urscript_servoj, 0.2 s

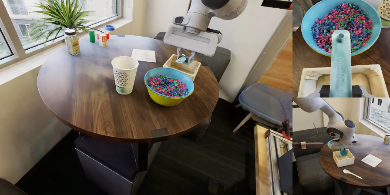R joints -46 35 34 -116 8 136 -66, 570 -75 97, -3 43 -90, 100 0 -4, 21. Camera 450 505 373, 30 -69 -66, -86 -49 12
servoj([-0.7943, 0.6140, 0.5892, -2.0165, 0.1364, 2.3812, -1.1509])
rq_move(185)

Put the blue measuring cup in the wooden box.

servoj([-0.8209, 0.6770, 0.6073, -2.0099, 0.1523, 2.4049, -1.2485])
rq_move(220)
